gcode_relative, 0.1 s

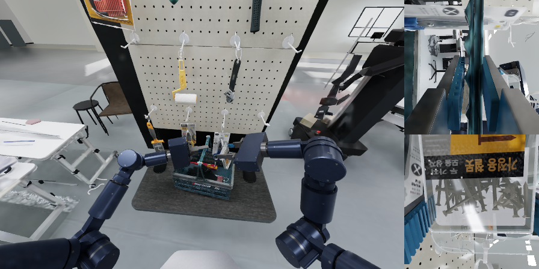R 520 -93 324, 44 74 -51, -87 50 -1, 61. L 569 -20 286, 26 -96 2, -4 1 100, 12. Base. Head 0 40. Camera 147 -1 727, 77 0 -64, 0 -100 1

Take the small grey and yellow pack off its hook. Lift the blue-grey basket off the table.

T1 G91 G1 X0.5 Y3.3 Z-1.6 A-0.2 B0.4 C0.8 S19.9
T2 G91 G1 X-3.2 Y1.0 Z10.9 A0.0 B0.0 C0.0 S0.0
M100 (base) 0.1 0.0 0.1
